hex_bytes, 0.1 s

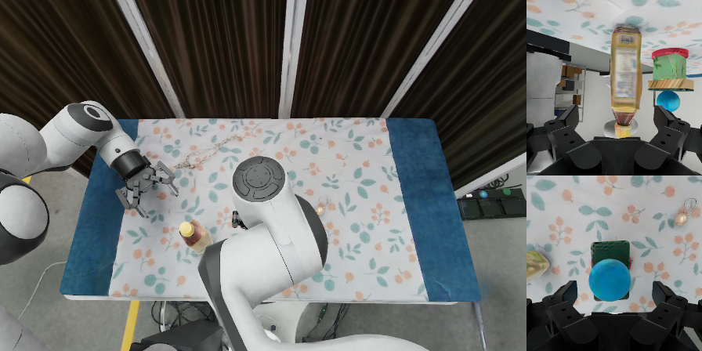R -10 665 147, 2 100 3, 100 -2 -4, 85. L -289 717 219, 62 27 -73, 75 5 66, 85. Camera 864, -2 92 39, 100 3 0

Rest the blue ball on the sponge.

8018307A87FD7F77FF010800800800800800800004
